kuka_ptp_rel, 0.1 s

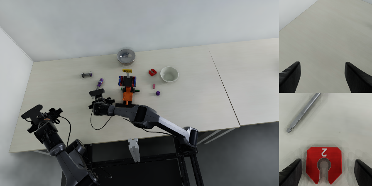R joints 71 147 -121 -37 53 76, 319 186 27, 56 10 -82, 18 -98 0, 72. L joints 36 35 -30 -1 40 2, 169 430 237, 60 45 -66, 59 -81 -2, 63. Camera -156 -33 998, 47 -3 -88, -9 -100 -1

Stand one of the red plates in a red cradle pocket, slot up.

R: PTP_REL {A1 -0.01, A2 0.06, A3 0.05, A4 -0.04, A5 -0.08, A6 0.08}
R: GRIP(73.4)
